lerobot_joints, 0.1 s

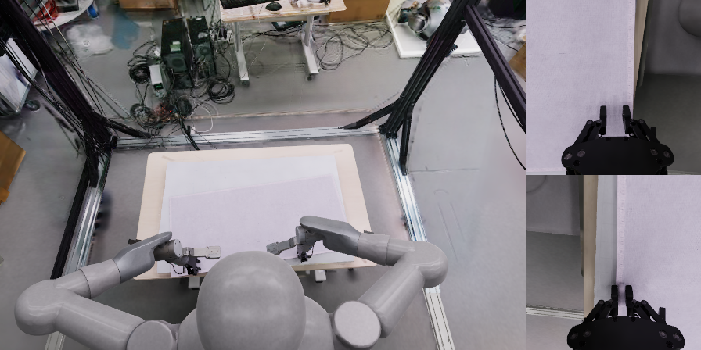R joints 73 51 -105 -111 12 52 51, 310 -184 19, -1 3 -100, 99 10 -1, 9. L joints -93 66 129 -118 -34 37 -32, 290 223 28, 3 -22 -98, -100 -7 -1, 21. Camera -19 -15 1293, 48 -3 -88, -6 -100 0
{"right_j1.pos": 72.6, "right_j2.pos": 50.6, "right_j3.pos": -105.2, "right_j4.pos": -111.4, "right_j5.pos": 12.0, "right_j6.pos": 51.9, "right_j7.pos": 50.9, "right_grip.pos": 13, "left_j1.pos": -92.7, "left_j2.pos": 65.6, "left_j3.pos": 129.1, "left_j4.pos": -117.8, "left_j5.pos": -34.4, "left_j6.pos": 37.4, "left_j7.pos": -32.5, "left_grip.pos": 30}

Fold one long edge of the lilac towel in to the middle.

{"right_j1.pos": 72.6, "right_j2.pos": 50.6, "right_j3.pos": -105.2, "right_j4.pos": -111.4, "right_j5.pos": 12.0, "right_j6.pos": 51.9, "right_j7.pos": 50.9, "right_grip.pos": 0, "left_j1.pos": -92.9, "left_j2.pos": 67.2, "left_j3.pos": 129.8, "left_j4.pos": -119.0, "left_j5.pos": -33.5, "left_j6.pos": 37.8, "left_j7.pos": -32.4, "left_grip.pos": 32}
